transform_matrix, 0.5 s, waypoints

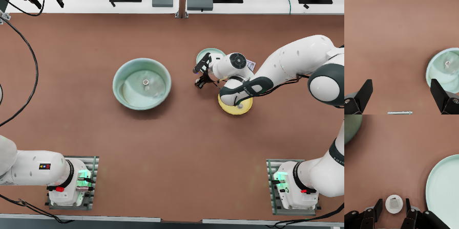R 501 -101 19, 24 33 -91, 80 -60 0, 47. L 612 523 417, 3 -5 -100, 1 -100 5, 89. Camera -55 37 1038, 33 1 -94, 1 -100 -1
right matrix: 0.552 0.798 0.243 0.501 0.728 -0.603 0.327 -0.101 0.407 -0.003 -0.913 0.019; gripper: 0.047
left matrix: 1.000 0.007 0.027 0.612 0.008 -0.999 -0.048 0.523 0.027 0.048 -0.998 0.417; gripper: 0.089

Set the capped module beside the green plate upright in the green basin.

right matrix: 0.554 0.798 0.237 0.503 0.728 -0.603 0.326 -0.100 0.403 -0.008 -0.915 0.029; gripper: 0.020
